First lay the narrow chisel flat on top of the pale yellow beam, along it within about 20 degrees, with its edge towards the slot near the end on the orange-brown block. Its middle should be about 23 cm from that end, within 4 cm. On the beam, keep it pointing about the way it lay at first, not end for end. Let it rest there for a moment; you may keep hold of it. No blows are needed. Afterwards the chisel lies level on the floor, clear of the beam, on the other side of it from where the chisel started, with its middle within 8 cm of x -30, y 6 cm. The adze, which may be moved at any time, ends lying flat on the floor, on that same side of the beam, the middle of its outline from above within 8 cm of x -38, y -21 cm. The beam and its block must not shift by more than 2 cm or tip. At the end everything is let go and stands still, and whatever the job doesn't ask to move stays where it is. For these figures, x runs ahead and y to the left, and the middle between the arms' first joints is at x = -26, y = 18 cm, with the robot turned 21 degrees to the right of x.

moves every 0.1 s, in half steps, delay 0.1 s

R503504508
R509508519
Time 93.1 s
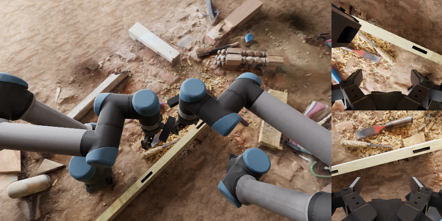C561 R514685330500600501587499550085 L479686321500600500461500408085

R519518543498496502500
R529528566
R543542599498492502500 L496514502500492500500
R555554626496490504500 L492526501500484500500
R568564649496488504500 L484552503500468500492
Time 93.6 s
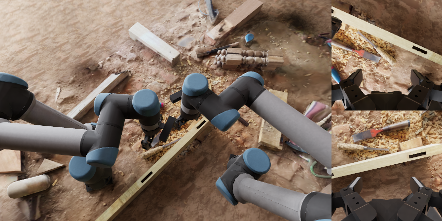C561 R516687338499600501586500551085 L479686321500600500461500408085

R575572666496488504500 L477574506500454500492
R580576676494486504500 L467604508500434500485
R584580680494486504500 L459628511500420500485
R585580682494486506500 L455646511500408500485
R585582684494486506500 L451656513500402502485
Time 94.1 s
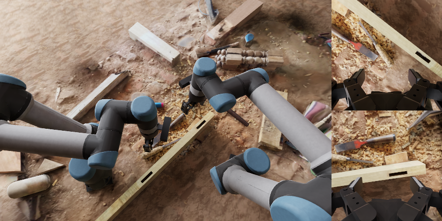C561 R527697363497600499582503557085 L476697322500600500487500401074

R585582684494486506500 L453660513500406502487
R585582684494486506500 L455662511500414502488
R585580686494486506500 L463658509500430500492
R585580686496486506500 L470654506500446500493
R585580686496486506500 L478638504500464500500
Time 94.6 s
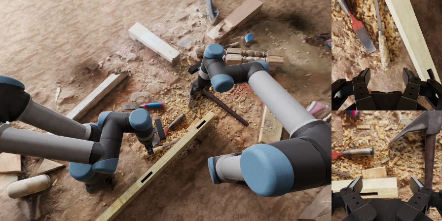C561 R539708391494600496578507563085 L470721323500600500532500405058

R583580684496486506500 L484622503500478502500
R576584672496488504500 L488594503500488502500
R569590657496488504500 L490572501500494502500
R555596626496490504500 L492548501
R543602601496492504500 L494530502
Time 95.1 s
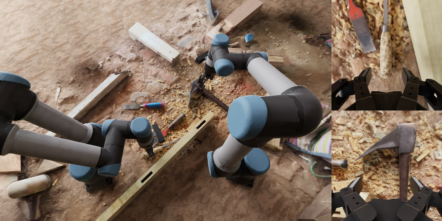C561 R550720418492599493573510568085 L468737324500600500543500410055

R527598566498494502500 L494518502
R515594541 L494512500
R507576521 L494508500
R503562508 L494506500
R502542500 L496504500
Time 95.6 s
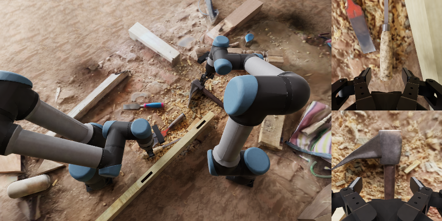C561 R554733428491599493570511570085 L468740324500600500544500410055

R502528496 L496504500
R500518494 L498502500
R500514494
R500510494
R500508494
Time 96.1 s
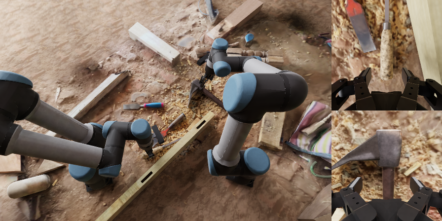C561 R554737429491599493570511570085 L467740324500600500544500410055

R500506496
hold
hold
hold
hold
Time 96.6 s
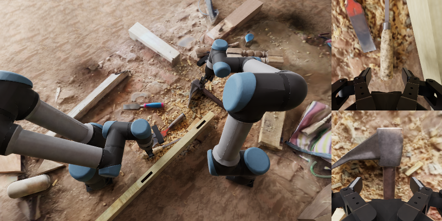C561 R554738428492599492570512570085 L467740324500600500544500410055

hold
R502504502496500498500 L502504500
R502512500494500496500 L502512500
R502530500489500489500 L502528500
R502546502483500483500 L500544500
R500560502481500481500 L500556500
R498568502479500481500 L500560502
R496570502483500485500 L498558502
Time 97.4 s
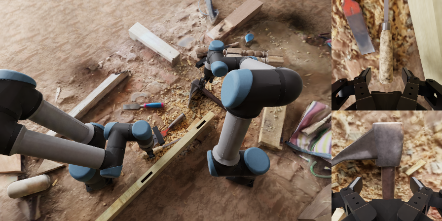C561 R555743428497599485571512569085 L468745324500600500544500410055

R492568501489500489500 L498552502
R490560503492500493500 L498546502
R485552507 L496542500
R483540511500498498492 L496540500
R483530513500498498492 L496536500
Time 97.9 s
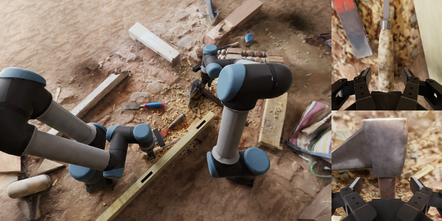C561 R555753428503598479572513568085 L468752324500600500544500410055

R483520513502498500490 L498530500
R485512513 L498524500
R489506511502500500494 L498516500
R491502507 L498512500
R494500506 L498506500
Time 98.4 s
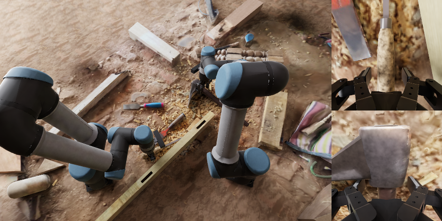C561 R553757429503598479572512568075 L468756324500600500544500410055

R494498506 L498504500
R496498506 L496504500
R496498504 L496502500
R496498504
hold
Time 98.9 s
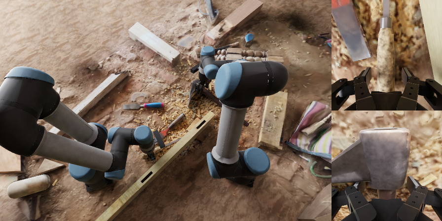C561 R552757430503598479572512568075 L468757324500600500544500410055

hold
hold
hold
hold
R502500498498500500460 L502500500500500500460
R502500498498500500460 L502500500500500500460
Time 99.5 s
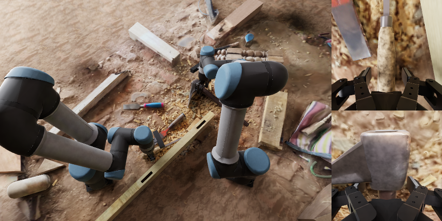C561 R552756430503598480572512568075 L468757324500600500544500410055

R502500498498500500460 L502498500500500500460
hold
R502500500500500500460 L502496500500500500460
R500500500500500500460 L502492500500500500468
R500496500500500500460 L502482500500498500468
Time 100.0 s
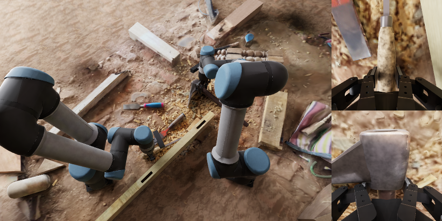C561 R552756430503598479572512568053 L468757324499600500544500410032

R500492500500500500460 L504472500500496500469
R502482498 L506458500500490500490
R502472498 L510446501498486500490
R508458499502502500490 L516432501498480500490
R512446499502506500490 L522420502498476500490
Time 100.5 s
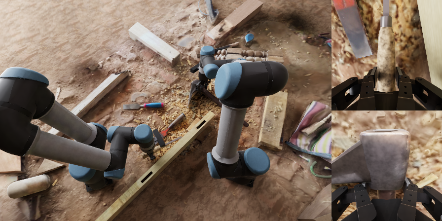C561 R552756429503597478572513568053 L468752324499600500547500412032

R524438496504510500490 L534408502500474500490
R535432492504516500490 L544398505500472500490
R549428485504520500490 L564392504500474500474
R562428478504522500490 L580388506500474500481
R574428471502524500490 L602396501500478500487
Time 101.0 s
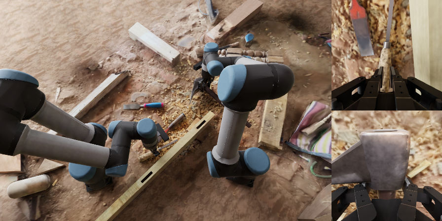C561 R556749427502597478576513564053 L474739324499600500558500418007

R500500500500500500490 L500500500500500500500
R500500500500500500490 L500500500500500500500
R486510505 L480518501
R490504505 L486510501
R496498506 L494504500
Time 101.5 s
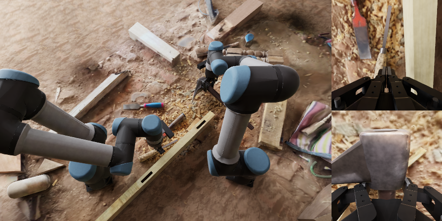C561 R560746426501597477578513561053 L478733324499600500561500421001

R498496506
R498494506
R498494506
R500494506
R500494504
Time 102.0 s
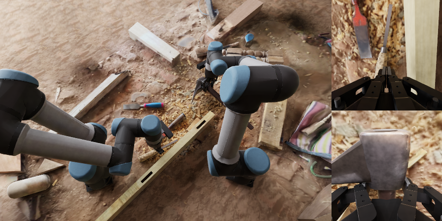C561 R559746426501597477578513561053 L478734324499600500561500421001

R500496502
hold
hold
hold
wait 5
L496500500500502500514
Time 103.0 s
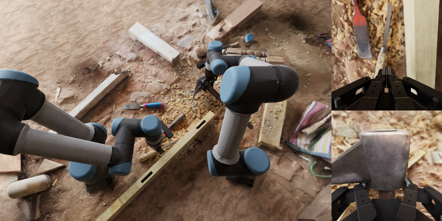C561 R559746426501598478578513561053 L478734324499600500561500421001

L492502497
L482504495500506500513
L472508492500508500513
L457512487500512500517
L445516484500516500515
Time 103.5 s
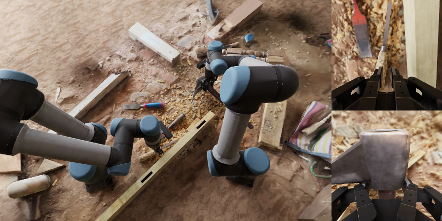C561 R559746426501598478578513561053 L476734323499600500559500420015

L437522482500518500531
L433526481500520500531
L439528484502518500525
L447528486502516500523
L461526489502512500512
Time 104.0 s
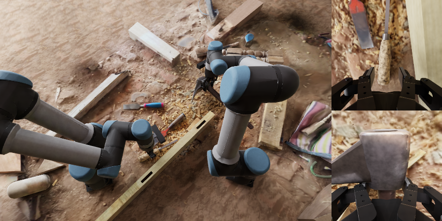C561 R559746426501598478578513561053 L468737321499600500552500415044

L470522492500508500510
L482516497
L488510497
L494506500
L496504500
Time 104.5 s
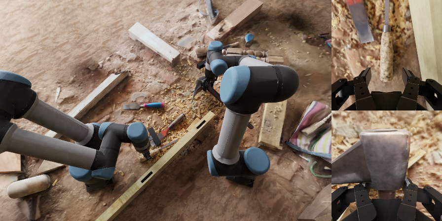C561 R559746426501598478578513561053 L464740320499600500548500413055

hold
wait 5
L500506500
L500512500
L500530500
L500546500
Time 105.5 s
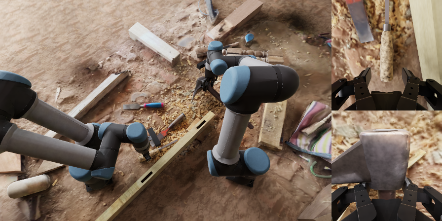C561 R559746426501598478578513561053 L463741320500600500548500412055

L500556500
L500562502
L500558502
L498552502
L498546500
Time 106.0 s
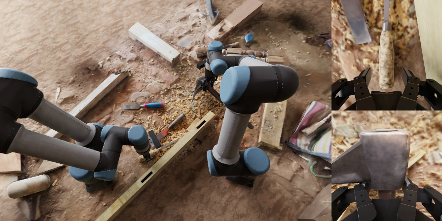C561 R559746426501598478578513561053 L463749320500600500548500412055

L498542500
L500540500
L500536500
L500530500
L500524500
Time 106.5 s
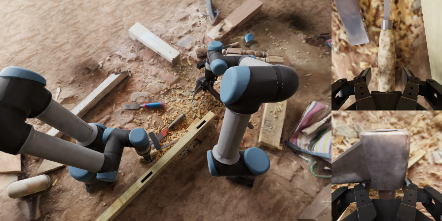C561 R559746426501598478578513561053 L463755320500600500548500412055

L500516500
L500510500
L500506500
hold
hold
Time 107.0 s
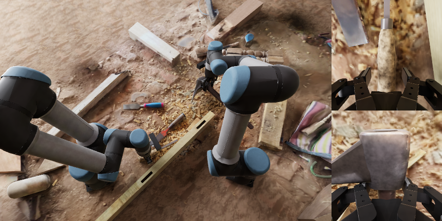C561 R559746426501598478578513561053 L463757320500600500548500412055

hold
hold
hold
hold
R502498500 L500498500500502500460
R506496498502502500490 L500498500500502500460
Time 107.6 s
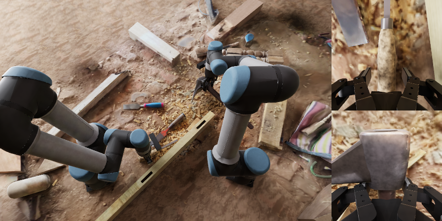C561 R559746426501598478578513561053 L463758320499600500548500412055

R514488495502506500490 L500498500500502500460
R523480490502508500490
R537468485502514500490 L500498500500500498460
R550458477502518500490 L502498500500500498469
R566450471502520500490 L502494500500500500469
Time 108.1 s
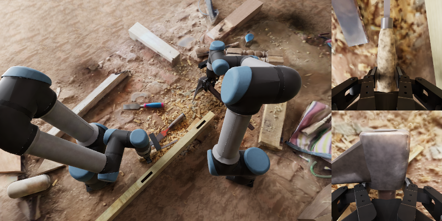C561 R562744425501598478580513559053 L463757320499600500548500412032

R579446465502520500490 L500492500500500500469
R591448456502518500490 L502482500
R602452451502514500490 L504472500500498500490
R610458444500510500490 L510458503500494500490
R617464436 L514444503500492502490
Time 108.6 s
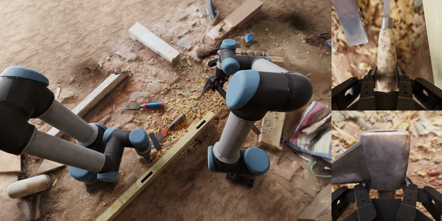C561 R573737420499598479585512551053 L463755320499600500548500412031

R621472428500500500490 L524430506500488502490
R622476420 L532418508500486500490
R615482408500494500490 L545406513500484500490
R607486397 L557396518500480500490
R586492386 L579392520500478500490
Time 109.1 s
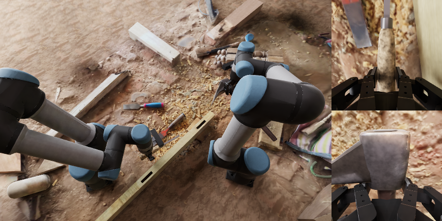C561 R591733409498598479585513550053 L467745321499600500552500415031

R569498377502500498490 L597388521500478500490
R544502381 L617398516500476500490
R526506386502504498490 L632408511500476500490
R510506409 L638432504500478500490
R503506428500504500490 L640452498500480500490
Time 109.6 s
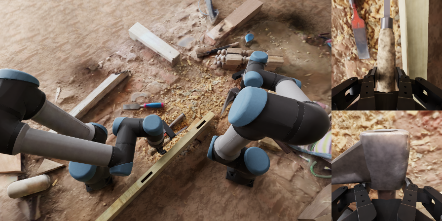C561 R601733392499598479585512551053 L482729323499600500562500421031

R499504454 L625478493500484500490
R500502472 L609496492500486500490
R499500486 L579514493500490500490
R501500492 L556524496500492500490
R500498496 L534526496
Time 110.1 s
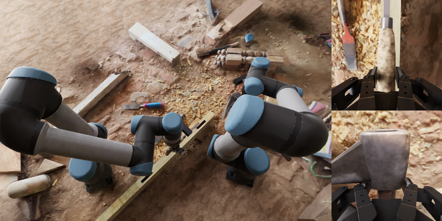C561 R601734385498598479586512550053 L499726322499600500568500427031

L520524497
L512518499
L508512499
L504508500
L502506500
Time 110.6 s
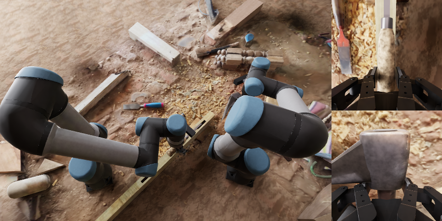C561 R601734385498598479586512549053 L503728322499600500569500428031

L500506500
L500504500
hold
hold
hold
